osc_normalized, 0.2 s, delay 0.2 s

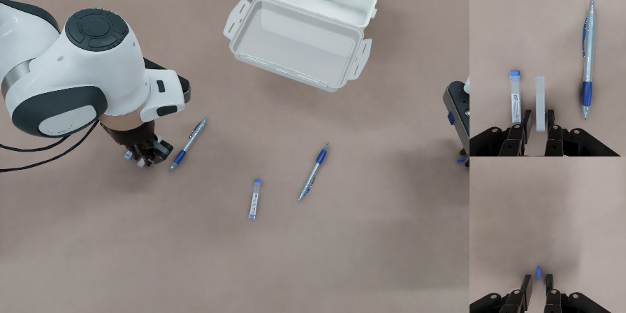R 377 -446 17, -1 0 -100, 99 16 -1, 21. L 374 156 13, 0 0 -100, -50 -87 0, 23. Camera 0 -3 799, 43 -1 -90, 0 -100 1

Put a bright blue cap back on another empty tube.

[0.000, 0.000, 0.000, 0.000, 0.000, 0.000, 0.54, 0.005, -0.005, 0.000, 0.000, 0.000, 0.000, 0.69]
